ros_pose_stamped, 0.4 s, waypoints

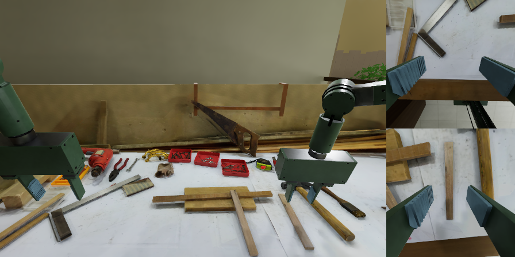R 547 -297 82, 21 -2 -98, -12 -99 0, 52. L 469 300 160, 25 0 -97, 0 -100 0, 86. Base. Camera 125 0 428, 95 0 -32, 0 -100 0
right_pose: {position: {x: 0.5473, y: -0.2966, z: 0.0821}, orientation: {x: 0.992, y: -0.058, z: 0.108, w: 0.006}}
right_gripper: {position: 0.0524}
left_pose: {position: {x: 0.4695, y: 0.3000, z: 0.1597}, orientation: {x: 0.992, y: 0.000, z: 0.128, w: 0.001}}
left_gripper: {position: 0.0859}
base: {forward: 0.0000, left: 0.0000, turn_left: 0.000}

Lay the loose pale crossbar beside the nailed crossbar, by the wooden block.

right_pose: {position: {x: 0.5533, y: -0.2955, z: 0.0198}, orientation: {x: 0.992, y: -0.054, z: 0.111, w: 0.004}}
right_gripper: {position: 0.0423}
left_pose: {position: {x: 0.4696, y: 0.3000, z: 0.1597}, orientation: {x: 0.992, y: 0.000, z: 0.129, w: 0.002}}
